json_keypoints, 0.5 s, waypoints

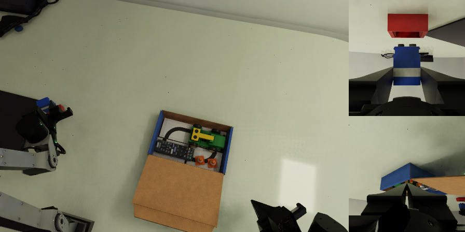R 195 -209 117, 51 49 -71, -69 72 0, 0. L 339 498 82, 73 57 -38, -62 78 -1, 38. Camera 155 0 771, 34 9 -94, 24 -97 -1
{"right": {"points": [134.4, -267.8, 201.9, 202.4, -215.7, 117.3, 188.5, -201.3, 117.3]}, "left": {"points": [251.6, 429.2, 126.6, 320.9, 520.8, 81.3, 357.0, 475.4, 81.9]}}

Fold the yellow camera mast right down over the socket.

{"right": {"points": [134.7, -267.4, 202.2, 202.6, -215.5, 117.5, 188.7, -201.1, 117.5]}, "left": {"points": [250.9, 428.2, 97.4, 326.9, 509.8, 49.9, 348.4, 482.6, 50.1]}}
